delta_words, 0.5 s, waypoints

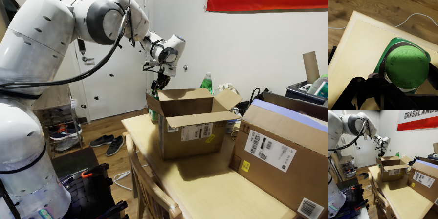R -34 394 951, -33 92 21, 60 3 80, 58. Camera 602, 1 48 88, 100 -3 0

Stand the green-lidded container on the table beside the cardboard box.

R left 5 down 21 away 7 tipaway 3 tipleft 1 close 40
